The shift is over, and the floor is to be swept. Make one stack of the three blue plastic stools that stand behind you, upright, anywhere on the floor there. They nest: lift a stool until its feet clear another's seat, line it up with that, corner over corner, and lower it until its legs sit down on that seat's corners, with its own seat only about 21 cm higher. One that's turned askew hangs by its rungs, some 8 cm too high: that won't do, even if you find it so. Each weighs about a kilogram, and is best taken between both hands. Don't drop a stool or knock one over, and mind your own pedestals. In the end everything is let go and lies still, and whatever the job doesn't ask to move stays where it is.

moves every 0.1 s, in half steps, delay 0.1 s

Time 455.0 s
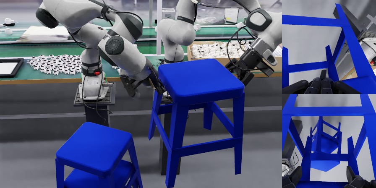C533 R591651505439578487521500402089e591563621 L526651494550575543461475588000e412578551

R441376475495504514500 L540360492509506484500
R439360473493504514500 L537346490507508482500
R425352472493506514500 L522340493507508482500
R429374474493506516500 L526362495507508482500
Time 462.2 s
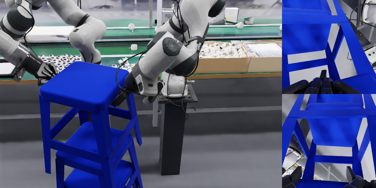C533 R477657483446578531460508409089e569573564 L416655509569572511518468593000e369578618

R430554494499500514500 L544542456489504483500
R430546492499500514500 L544534454489504483500
R430540492497500514500 L545528452489504483500
R432538492497500514500 L547526452489504483500
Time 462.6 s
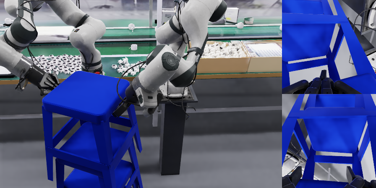C533 R477669483446578531460509409089e570577561 L416667509569571511518468593000e367580615

R432544494497500514500 L547530452489504483500
R432550494499500514500 L549536452489504483500
R432532494499500514500 L549518452489504483500
R432530494499500514500 L549516452489504483500
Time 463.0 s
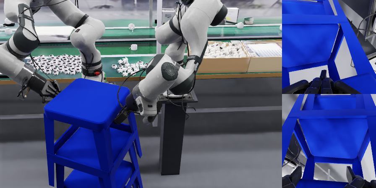C533 R477679483446578531460508409089e571580558 L416677509569572511518468593000e366581612

R432526494497500512500 L551512451489506481500
R434526495497498512500 L551514451489506481500
R434514497499498512500 L551502453489504481500
R434510497499498512500 L551498453489504481500
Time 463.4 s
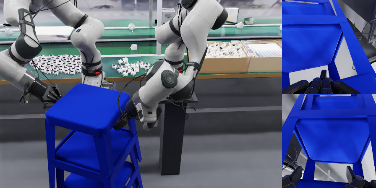C533 R477686483446578531459508409089e571583556 L416684509568572511519468593000e365582609

R434508495499498512500 L553494453489504481500
R434508495499498512500 L553492453489504481500
R436508495499498510500 L551492453489504481500
R436508497499498510500 L550490455489504481500
